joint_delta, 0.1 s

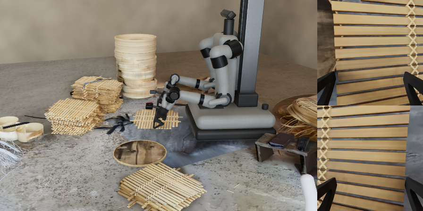R joints 27 2 -1 -129 11 75 4, 446 -139 112, 48 18 -86, -4 -97 -23, 90. L joints 17 9 -7 -121 14 74 -2, 474 106 116, 44 -28 -85, -17 -96 23, 90. Torso joints 11. Base. Camera 560 1963 908, -5 -94 -34, -100 6 0

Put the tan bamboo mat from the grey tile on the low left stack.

R499498497500503502497499 L500497497500503502497499 B504501508
